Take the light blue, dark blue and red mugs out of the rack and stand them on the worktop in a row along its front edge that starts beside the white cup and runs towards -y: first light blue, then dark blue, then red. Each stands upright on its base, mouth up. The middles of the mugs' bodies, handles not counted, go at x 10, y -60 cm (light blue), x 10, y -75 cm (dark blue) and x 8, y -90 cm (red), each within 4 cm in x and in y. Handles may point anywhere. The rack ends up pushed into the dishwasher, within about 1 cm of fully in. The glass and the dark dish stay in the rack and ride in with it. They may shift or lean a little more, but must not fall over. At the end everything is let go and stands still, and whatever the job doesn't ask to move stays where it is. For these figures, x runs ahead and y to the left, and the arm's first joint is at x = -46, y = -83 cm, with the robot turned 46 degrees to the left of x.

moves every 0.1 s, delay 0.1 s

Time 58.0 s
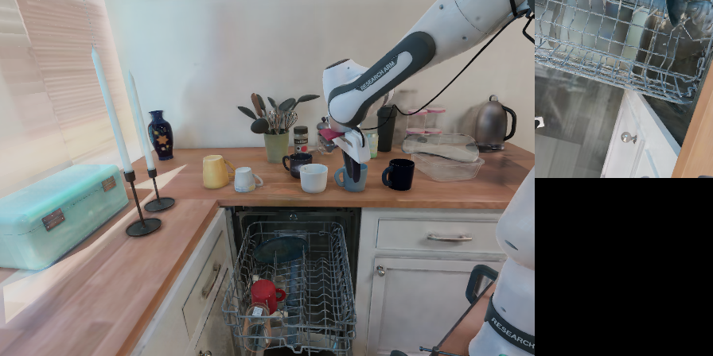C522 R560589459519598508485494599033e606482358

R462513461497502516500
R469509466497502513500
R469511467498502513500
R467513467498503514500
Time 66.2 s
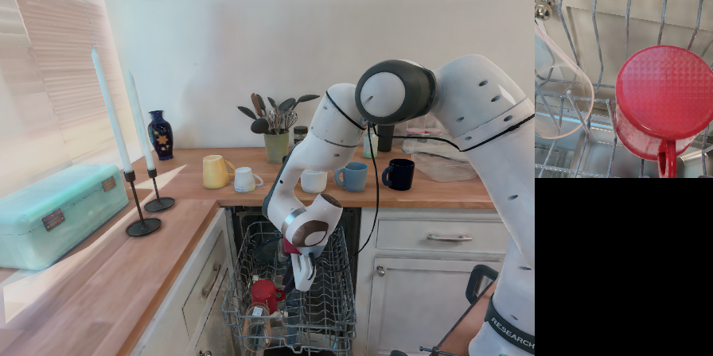C522 R501670431459591505498494600033e556516390

R491514502
R492509502
R493507502
R494507502
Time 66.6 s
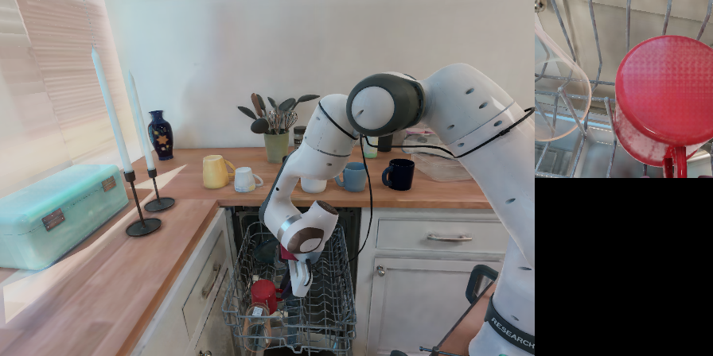C522 R499674431460591505497494600033e553521391

R494507501
R494508501
R495506500
R496504500
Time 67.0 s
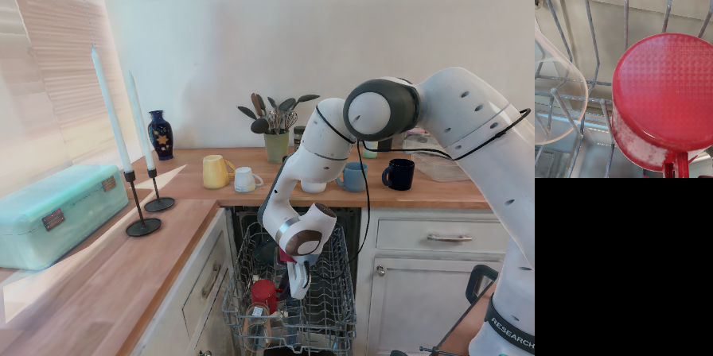C522 R498677431460591505498493600033e552523391

R497502500
R498500500
R498499500
R498499500
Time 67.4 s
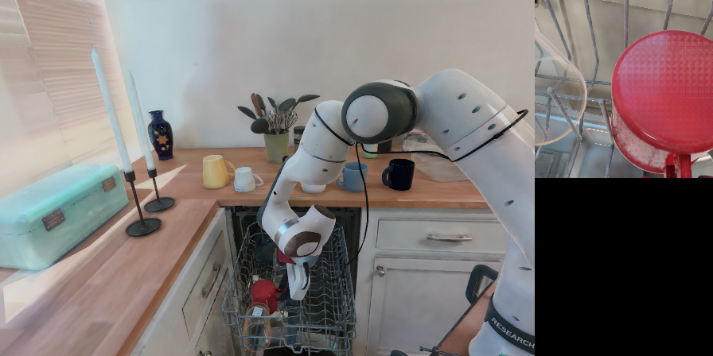C522 R498677431460591505498493600033e552524391

R498499499
R499499499
hold
hold
hold
R499499498
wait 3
